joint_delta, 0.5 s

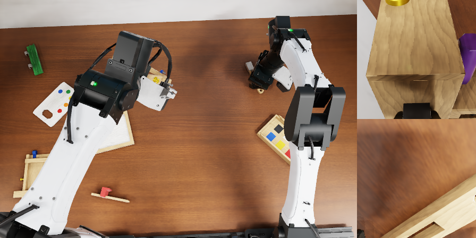R joints -3 144 123 -64 -9 116, 507 -252 18, 10 16 -98, -87 49 -1, 65. L joints -25 91 95 -58 -20 98, 388 131 278, 63 7 -78, -70 48 -52, 14. Camera 27 32 896, 37 -2 -93, -5 -100 0

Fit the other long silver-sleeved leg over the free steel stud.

R501505500501500501501 L500500500500500500486
